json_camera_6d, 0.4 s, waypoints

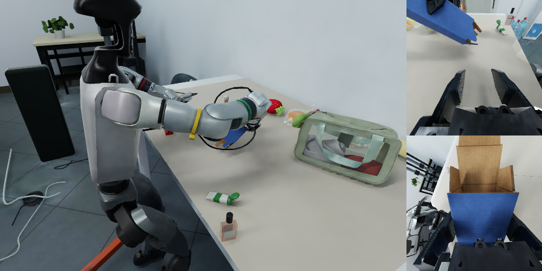R 133 -51 847, -6 5 100, 69 72 0, 67. L -33 -37 907, 58 69 -43, -78 32 -53, 47. Camera 483, 0 -86 -50
{"right": {"position": [0.133, -0.051, 0.847], "rotation": [0.718, -0.691, 0.082, 0.693, 0.721, 0.004], "gripper": 0.067}, "left": {"position": [-0.033, -0.037, 0.907], "rotation": [0.231, -0.646, -0.727, -0.782, 0.320, -0.534], "gripper": 0.047}}

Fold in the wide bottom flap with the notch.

{"right": {"position": [0.132, -0.076, 0.836], "rotation": [0.858, -0.489, -0.157, 0.507, 0.855, 0.106], "gripper": 0.030}, "left": {"position": [-0.037, -0.037, 0.872], "rotation": [0.184, -0.732, -0.656, -0.701, 0.369, -0.610], "gripper": 0.000}}
